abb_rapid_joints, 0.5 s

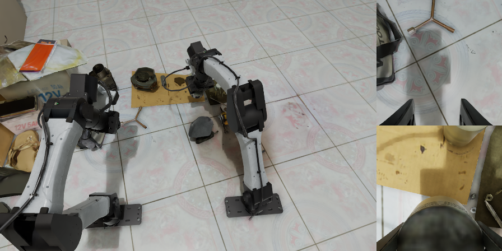R joints 18 128 114 -59 1 1, 483 -91 100, 30 9 -95, 29 -96 0, 59. L joints -4 64 70 -71 4 8, 246 218 225, 42 -10 -90, -23 -97 0, 40. Camera -165 -9 835, 53 -3 -84, -7 -100 -1
T_ROB_R: MoveAbsJ [18.3,127.8,114.2,-58.6,0.5,1.3], vmax, fine, tool0;
T_ROB_R: g_MoveTo 58.7;
T_ROB_L: MoveAbsJ [-4.4,64.3,70.4,-70.5,3.9,7.7], vmax, fine, tool0;
T_ROB_L: g_MoveTo 39.9;

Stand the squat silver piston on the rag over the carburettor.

T_ROB_R: MoveAbsJ [21.5,107.8,92.2,-56.3,2.2,4.5], vmax, fine, tool0;
T_ROB_R: g_MoveTo 18.2;
T_ROB_L: g_MoveTo 40.1;
